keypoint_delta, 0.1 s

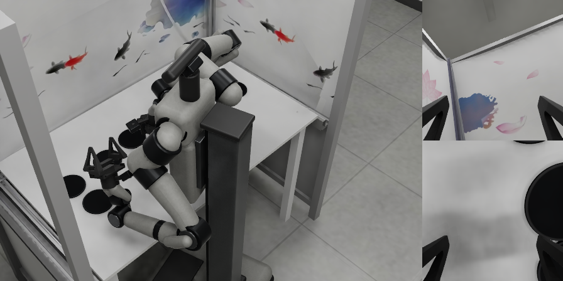R -237 1507 1452, -24 96 -13, -54 -2 84, 89. L -337 1214 1145, -16 -86 48, 52 34 78, 90. Base. Camera 1573, 0 72 69, 100 0 0

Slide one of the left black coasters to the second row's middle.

R496504484481496494500499505 L500500500497499496502502503 B500500500
